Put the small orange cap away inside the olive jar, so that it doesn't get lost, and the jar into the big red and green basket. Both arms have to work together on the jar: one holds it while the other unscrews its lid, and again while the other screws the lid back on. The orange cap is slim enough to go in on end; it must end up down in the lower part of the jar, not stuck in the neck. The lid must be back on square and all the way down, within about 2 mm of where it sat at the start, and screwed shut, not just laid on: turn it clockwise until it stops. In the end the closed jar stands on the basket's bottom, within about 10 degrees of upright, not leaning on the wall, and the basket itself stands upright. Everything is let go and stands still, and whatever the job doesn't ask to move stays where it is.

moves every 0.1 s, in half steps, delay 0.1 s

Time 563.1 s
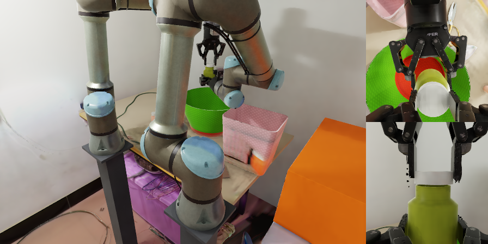C529 R532590528477500597597500523061 L533575524500600500401500484045

L498510500
L498506500
L500504500
L500504500
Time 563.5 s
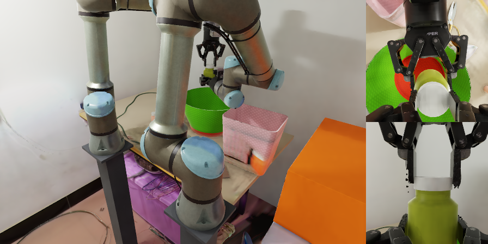C529 R532590528477500597597500523061 L533576524500600500401500484045

L500506500
L500508500
L500506500
L500506500
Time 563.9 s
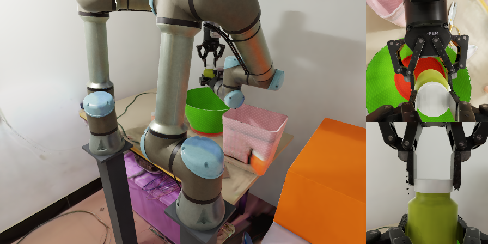C529 R532590528477500597597500523061 L533577524500600500401500484045

L500506500
L500508500
L500508500
L500508500
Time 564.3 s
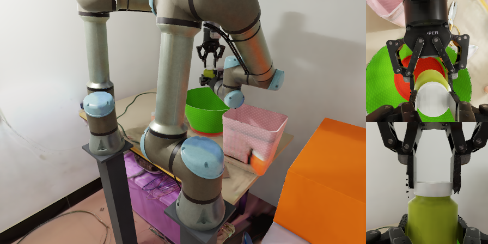C529 R532590528477500597597500523061 L533578524500600500401500484045

L500506500
hold
L500500500
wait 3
L500500500500528500490
L500500500500556500490
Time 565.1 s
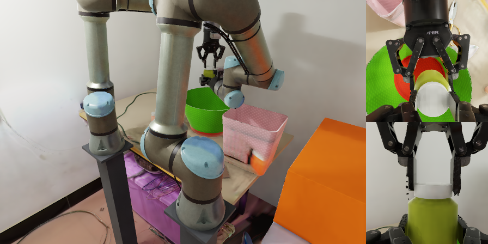C529 R532590528477500597597500523061 L533579524500600500401500485045

L500500500500590500490
L500500500500602500490
L500500500500610500490
L500500500500610500490
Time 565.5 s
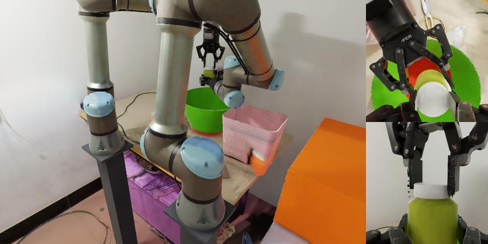C529 R532590528477500597597500523061 L533579524500600500407500538045

L500500500500610500490
L502500500500612500490
L502500500500592500490
L502500500500574500490
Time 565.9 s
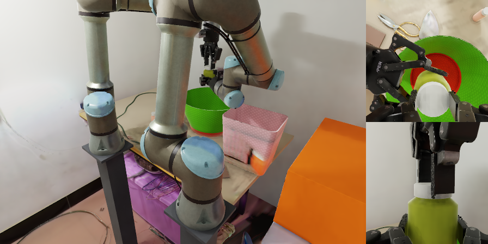C529 R532590528477500597597500523061 L533579524500600500452500588045

L500500498500552500490
L500500498500546500490
L500500500500526500490
L500500500500512500490
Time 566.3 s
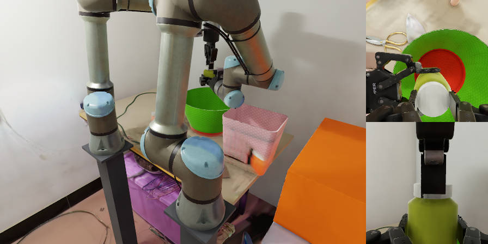C529 R532590528477500597597500523061 L533578524500600500485500599046

hold
hold
R500502498500500500527
R500502498500500500527
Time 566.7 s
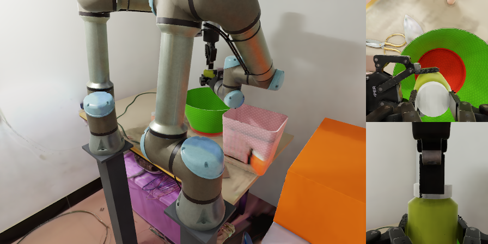C529 R532590528477500597597500523061 L533578524500600500487500599046

R500502500500500500527
R502500500500500500520
R502500500500500500507
hold
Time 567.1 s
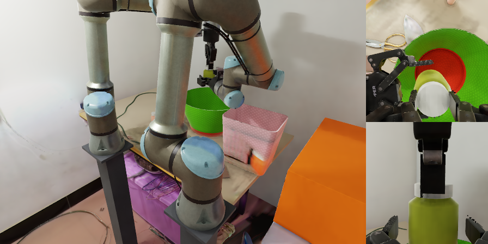C529 R532590528477500597597500523088 L533579524500600500487500599046

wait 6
R507482475
R513466450
R519444418500502500500
R519438408500504500500
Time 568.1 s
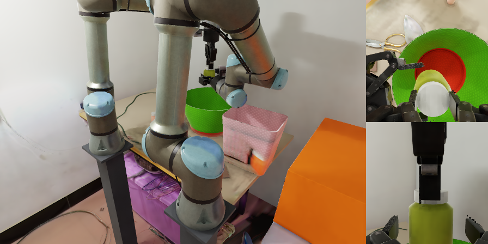C529 R533587523477500597597500523087 L533578524500600500487500599046

R523432401500508500500
R522432403500512500500
R522434403500514500500
R522434403500512500500
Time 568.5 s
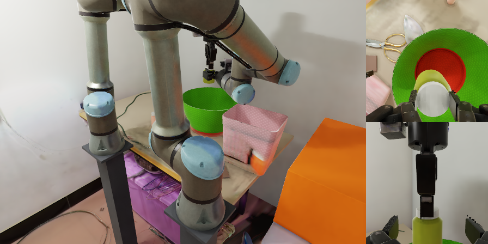C529 R538575505482500598598500518087 L533578524500600500487500599046

R522434403500512500500
R522432403500512500500
R521438410500512498500
R519446418500512498500
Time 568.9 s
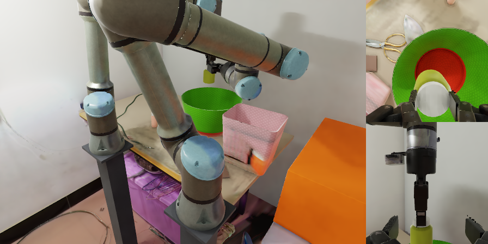C529 R542563488490500599599501510087 L533578524500600500487500599046

R510468451500508498500
R504486478
hold
hold
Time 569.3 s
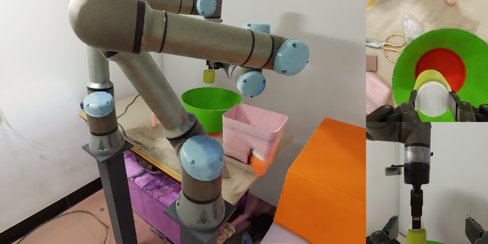C529 R544557480494500600600500506087 L533578524500600500487500599046

hold
L518540530500496500490
L545618589500488500490
L550654615500484500490
L527608577500490502490
L505536524
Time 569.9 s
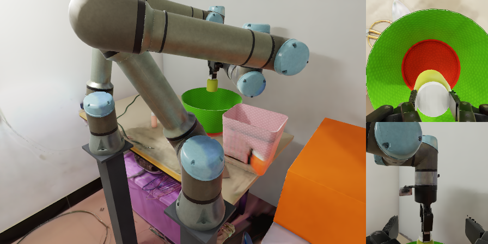C529 R544557480494500600600500506087 L540596538500600500481500598046

hold
hold
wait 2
L502516500
L511556504
